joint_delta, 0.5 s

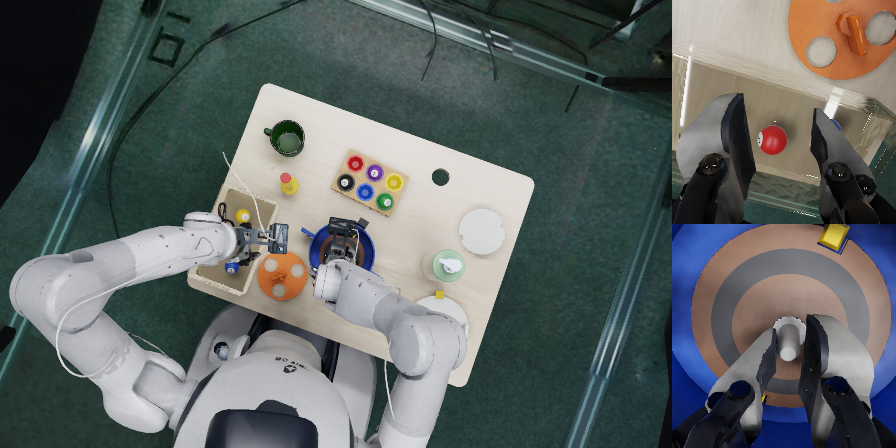R joints -157 95 123 -104 94 32 -6, 376 -15 27, 30 6 -95, 17 -99 0, 13. L joints 126 59 -101 -126 -6 -16 -11, 325 183 169, 11 -33 -94, -95 -31 0, 34. Camera 334 -13 1535, 8 3 -100, 34 -94 0

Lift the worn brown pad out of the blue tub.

R557486522472507514530487 L500500500500500500500501
